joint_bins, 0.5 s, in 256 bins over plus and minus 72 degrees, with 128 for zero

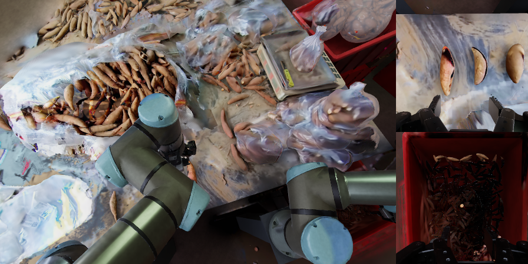R joints -21 -36 115 -170 -91 -24, -62 -817 539, 0 0 -100, 100 7 0, 50. L joints 36 -92 121 -117 -93 -51, 340 29 907, -8 1 -100, 3 100 1, 69. Camera 161 -3 1536, 38 -10 -92, -28 -96 -1

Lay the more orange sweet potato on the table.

128 128 128 128 128 128 146 137 113 125 142 132 129 205
